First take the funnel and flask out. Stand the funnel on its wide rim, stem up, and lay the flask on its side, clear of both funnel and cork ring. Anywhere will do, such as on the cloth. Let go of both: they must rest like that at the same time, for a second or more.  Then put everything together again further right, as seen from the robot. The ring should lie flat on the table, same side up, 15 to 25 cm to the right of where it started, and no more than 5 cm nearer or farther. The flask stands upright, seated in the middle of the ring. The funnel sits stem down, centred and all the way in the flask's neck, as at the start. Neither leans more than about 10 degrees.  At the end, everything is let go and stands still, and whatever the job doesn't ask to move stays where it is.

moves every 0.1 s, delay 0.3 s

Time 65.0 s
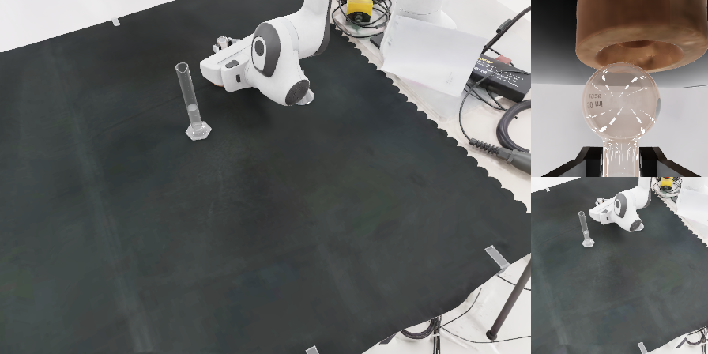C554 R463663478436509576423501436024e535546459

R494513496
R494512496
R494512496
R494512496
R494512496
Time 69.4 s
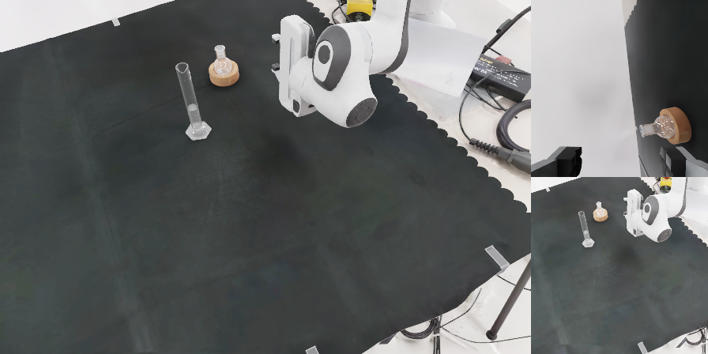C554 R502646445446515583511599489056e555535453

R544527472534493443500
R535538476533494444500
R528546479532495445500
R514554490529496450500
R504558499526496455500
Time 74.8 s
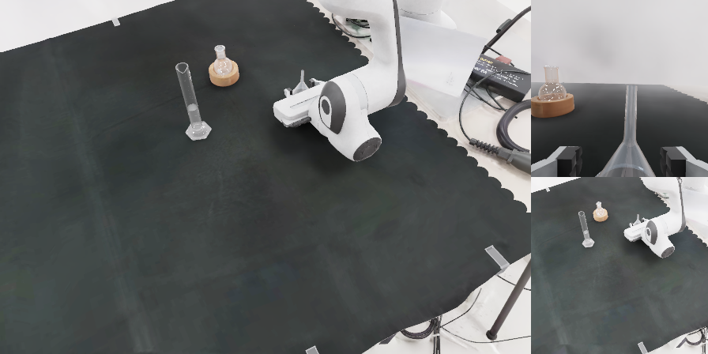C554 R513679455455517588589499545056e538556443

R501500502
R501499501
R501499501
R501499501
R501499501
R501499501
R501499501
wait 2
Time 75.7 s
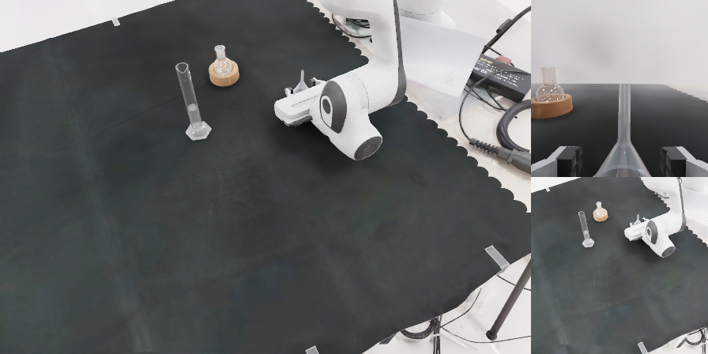C554 R513679455455517588589500545056e538556443

hold
hold
hold
hold
hold
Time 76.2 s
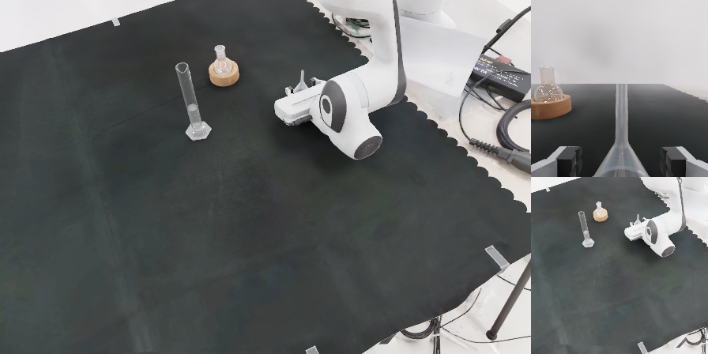C554 R513679456456517588589500545056e538556444

hold
R500499501500500500495
R500499501500500500495
R500499500500500500495
R500499500500499500495
R500499500500499500495
R500499500500500500495
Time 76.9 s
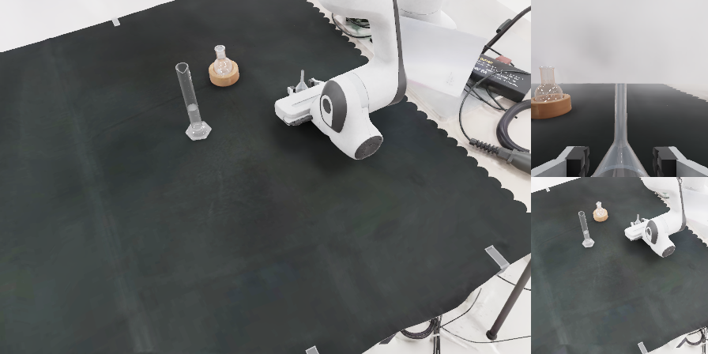C554 R513679456456517588589500545049e538556444

R500499500500500500495
R500499500500500500495
R500499500500500500495
R500499500500500500495
R500499500500500500495
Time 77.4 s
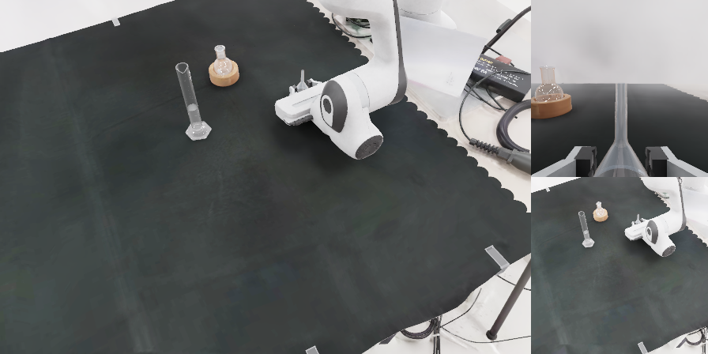C554 R513679456455517588589500546035e538556444

R500499500500500500508
hold
hold
hold
R499482500499500502500
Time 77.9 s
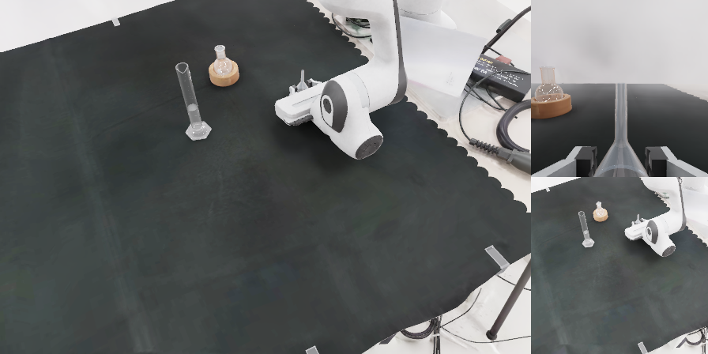C554 R513679456455517588589500546035e538555444

R498466500498501505500
R494450502493502517500
R491438504488503528500
R487434508482504542500
R484435511477505551500
R478442515474505557500
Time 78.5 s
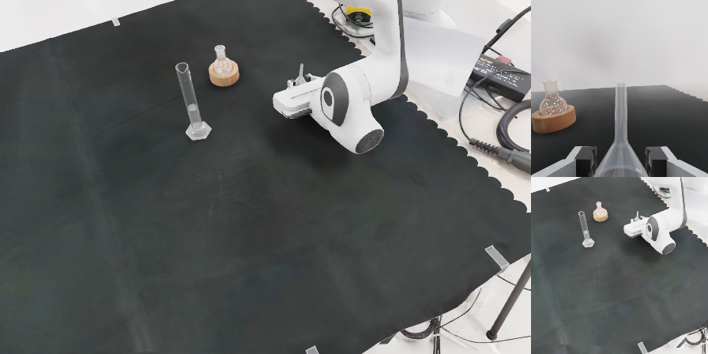C554 R511670456453516587588514545035e542549447

R471448517472504560500
R464457519471502561500
R460463519471501562500
R459468519470501562500
R458471519470500561500
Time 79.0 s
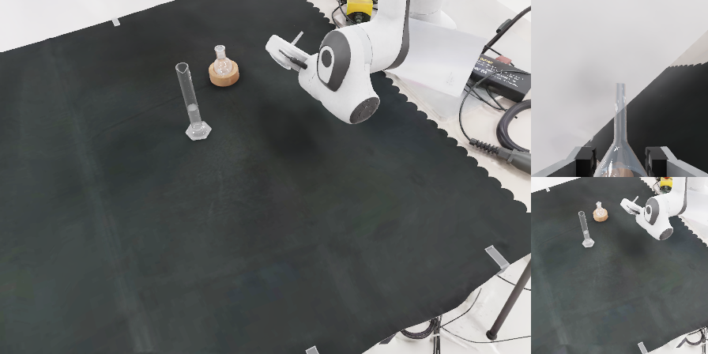C554 R502650460448510585554581523035e551536456

R457475518469499561500
R457477518468498560500
R456482517466497560500
R454486517465496559500
R452490516464495559500
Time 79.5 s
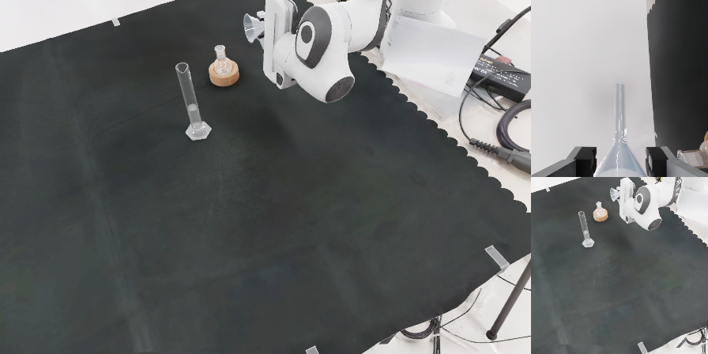C554 R486640468443501582477596483035e553532461

R450493515464494558500
R453500513468495553500
R456508511471495549500
R463521506479497537500
R470531502485498528500
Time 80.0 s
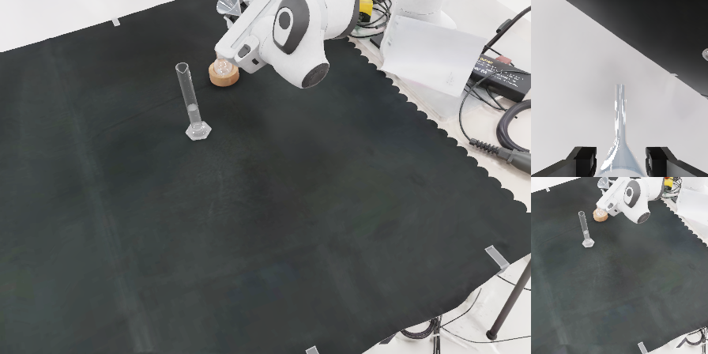C554 R471635476439493579425538445035e550533463

R477538498493499516500
R483541496497500509500
R486531496500501505500
R488519497502501504500
R489509497502501503500
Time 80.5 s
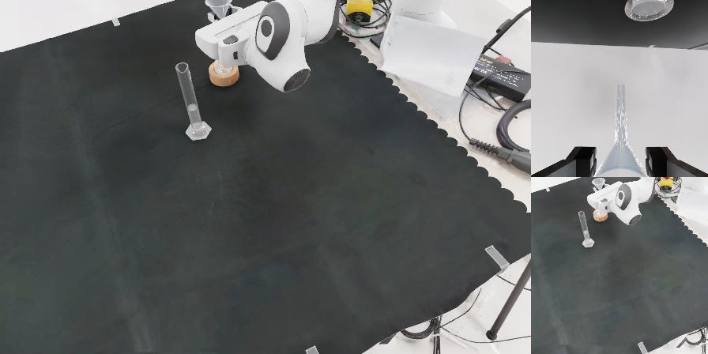C554 R464642478439490578421498438035e543538461

R490503498502501503500
R491501498502501503500
R491501498502501502500
R491501498502501502500
R491501498502501502500
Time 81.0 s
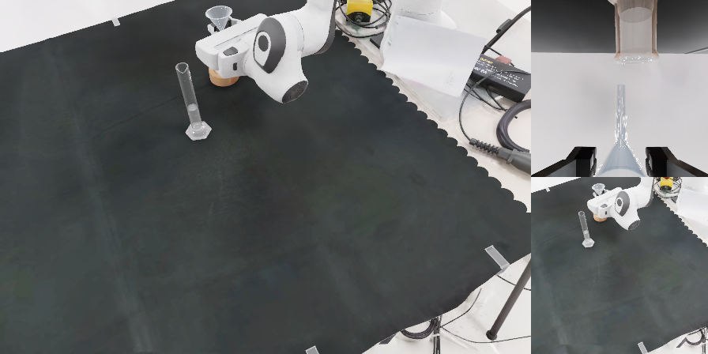C554 R463647478439490578422497438035e539542459

R491501498502501502500
R492501499502501502500
R493502499503501502500
R495503499503501501500
R497503498
R498503498
R498502498
R498501498
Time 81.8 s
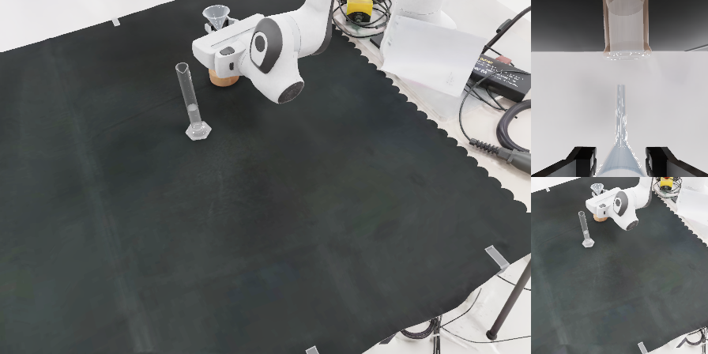C554 R462647478439489579421496439035e539543458

R498501498
R498501498
R498501498
R498501498
R498501498
R499502498
R500501498
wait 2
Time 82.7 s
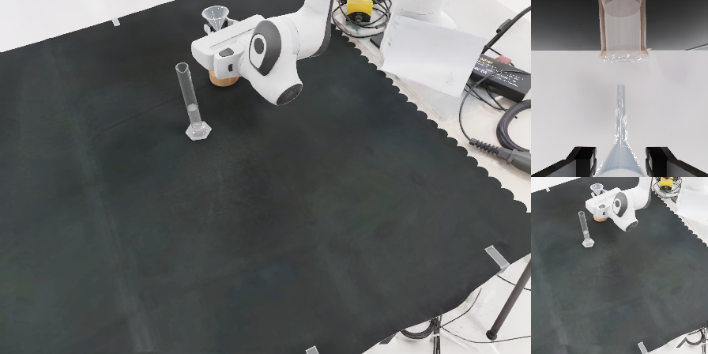C554 R461647478440488579421496439035e538544458

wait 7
R501503501
R500507501
R500512501
R500517500
R500523500
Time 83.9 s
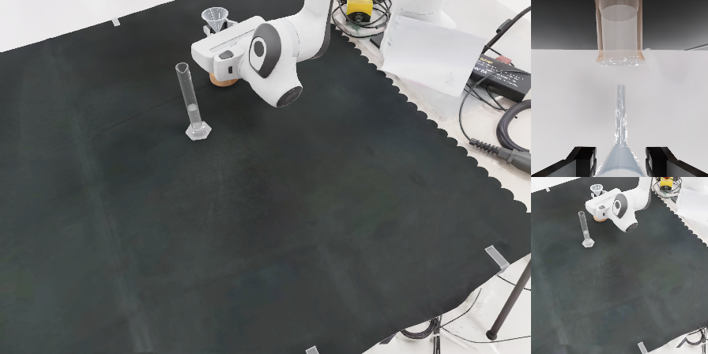C554 R461647477439487578421497438035e537545457

R500526499
R500525499
R500523499498501502500
R500519499498501503500
R500517499497501503500
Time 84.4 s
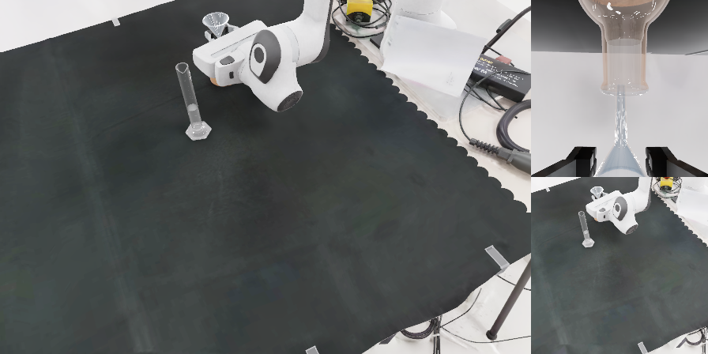C554 R461652477439487578421500438035e535548455

R501515499497501503500
R502515500498501503500
R502515500498501502500
R502512500498501502500
R502509500498501503500
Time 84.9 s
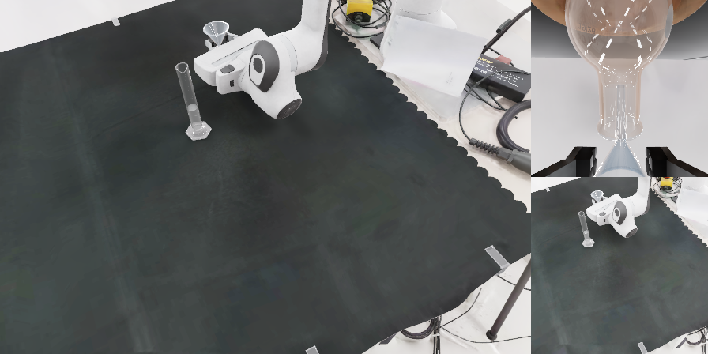C554 R460657477439487578422499438035e533552454

R502507500497502503500
R502505500497502503500
R502505500498501503500
R502505500498501502500
R503505501498501502500
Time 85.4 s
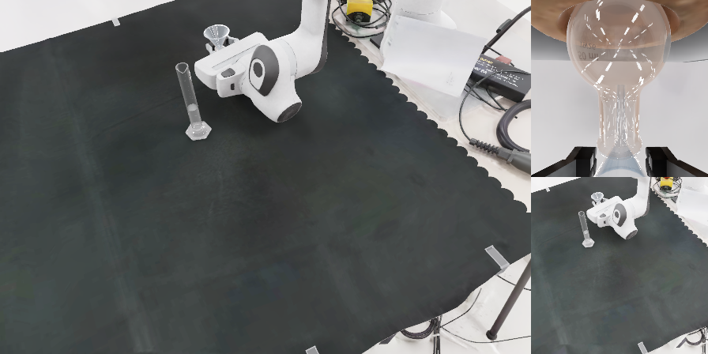C554 R460659477439487578421499438035e532554453

R503505501498501502500
R503505501498501502500
R503505501498501502500
R503505501498501502500
R502505500
R501503500
R500502499
hold
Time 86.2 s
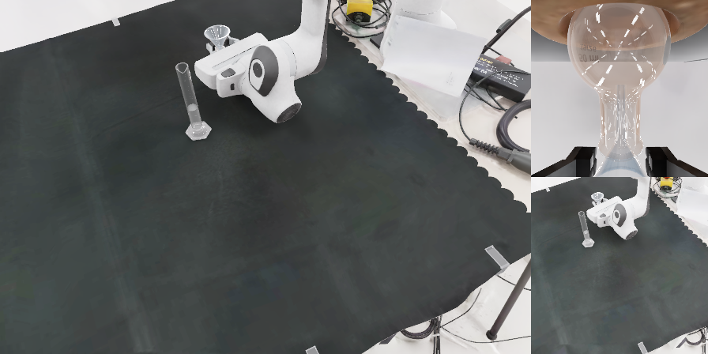C554 R461660477439487578421498439035e532554453

hold
hold
R500500500499500501526
R500500500500500501526
R500500500500500500516
hold
